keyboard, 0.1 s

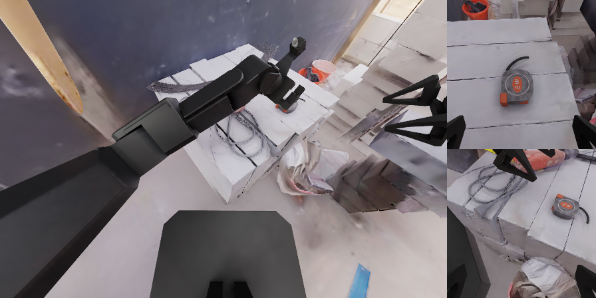R 385 233 232, -72 57 38, 47 0 88, 99. L 192 289 382, 69 58 44, 55 0 -84, 98. Base. Camera 1009, 0 87 50, 100 -1 0

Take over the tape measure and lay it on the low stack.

esc
